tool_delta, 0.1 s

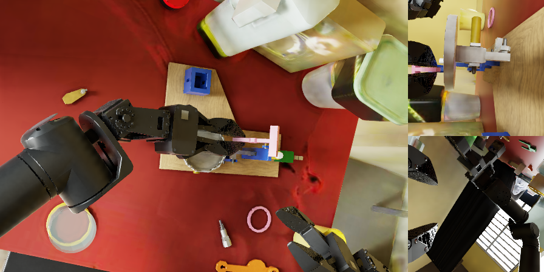R 376 607 -136, -83 -21 51, -16 -79 -59, 63. L 359 734 3, 96 26 -11, 10 4 99, 7. Camera 868, 37 93 1, 93 -37 0

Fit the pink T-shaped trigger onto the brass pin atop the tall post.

R500500500500500500501 L503499505500500503493
